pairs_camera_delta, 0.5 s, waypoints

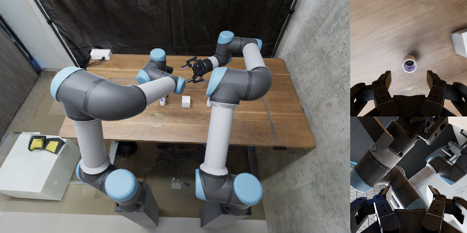R 56 -221 1030, -83 41 -37, 34 91 25, 60. L -82 -137 1180, 0 55 83, 93 31 -20, 60. Camera 1016, 0 -55 -84

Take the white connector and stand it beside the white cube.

R: position x=-1 y=+0 z=-1 rotation rx=+0.4 ry=+0.6 rz=-0.3 grip=+1 | L: position x=+0 y=-2 z=-3 rotation rx=+0.1 ry=+0.0 rz=-0.1 grip=-1
